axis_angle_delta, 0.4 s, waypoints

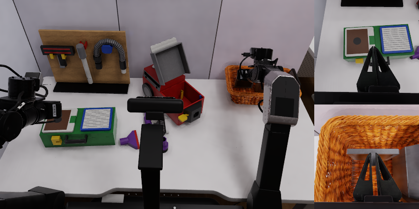R 547 -381 100, 79 -4 -62, -5 -100 0, 6. L 198 323 253, 82 0 -57, -1 -100 0, 0. Camera -385 -19 859, 70 2 -71, 3 -100 0

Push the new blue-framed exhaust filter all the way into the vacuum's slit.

right position: -0.1 -0.2 -0.2; rotation: 0.17 -0.22 -0.96 0.4; gripper: 2.6
